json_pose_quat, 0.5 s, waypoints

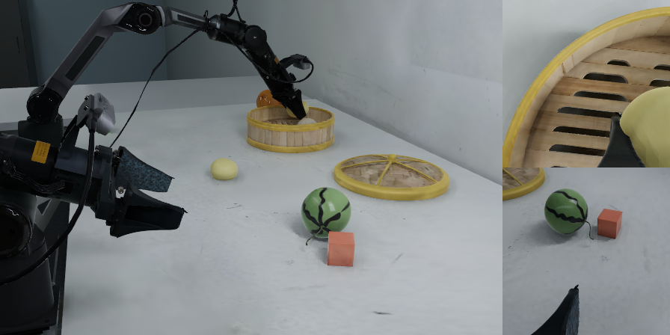R 175 -305 126, 93 -2 -37, -3 -100 -3, 100. L 595 294 69, 55 -3 -84, -6 -100 0, 44. Camera 106 -856 356, 29 90 -33, 95 -30 0
{"right": {"position": [0.175, -0.305, 0.126], "rotation": [0.002, -0.827, 0.020, -0.562], "gripper": 0.100}, "left": {"position": [0.595, 0.294, 0.069], "rotation": [0.010, 0.958, -0.028, 0.285], "gripper": 0.044}}

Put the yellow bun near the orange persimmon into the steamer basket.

{"right": {"position": [0.175, -0.305, 0.127]}, "left": {"position": [0.602, 0.303, 0.048], "rotation": [0.006, 0.955, -0.020, 0.295], "gripper": 0.067}}
